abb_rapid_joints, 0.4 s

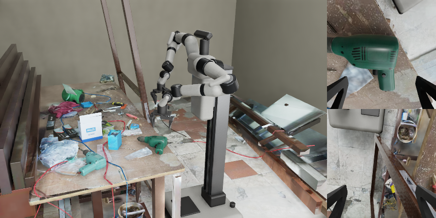R joints -74 88 -107 -147 -10 43 -47, 193 -205 136, -1 0 -100, 99 10 -1, 89. L joints -15 83 -30 -149 -29 18 -77, 337 185 125, 4 -1 -100, -84 55 -4, 89. Camera 897 1687 820, -33 -88 -34, -93 36 0
T_ROB_R: MoveAbsJ [-74.3,88.5,-107.2,-146.8,-10.4,42.9,-47.1], vmax, fine, tool0;
T_ROB_R: g_MoveTo 89.2;
T_ROB_L: MoveAbsJ [-14.7,82.9,-30.4,-149.1,-29.2,18.0,-77.2], vmax, fine, tool0;
T_ROB_L: g_MoveTo 89.0;

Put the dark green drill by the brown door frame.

T_ROB_R: MoveAbsJ [-77.7,96.2,-116.0,-149.1,-18.7,38.3,-47.8], vmax, fine, tool0;
T_ROB_L: MoveAbsJ [-19.0,78.9,-39.2,-149.4,-29.4,37.4,-74.5], vmax, fine, tool0;
